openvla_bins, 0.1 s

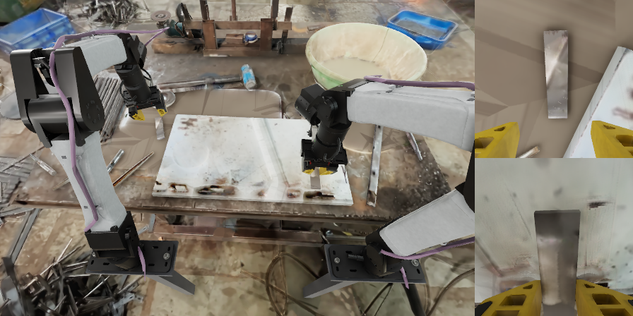R 207 33 624, 4 58 81, 99 7 -10, 24. L -275 -139 752, 3 50 87, 96 -25 11, 51. Camera 607, -3 -57 -82

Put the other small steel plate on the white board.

126 128 128 128 128 127 0 129 128 128 128 128 128 135
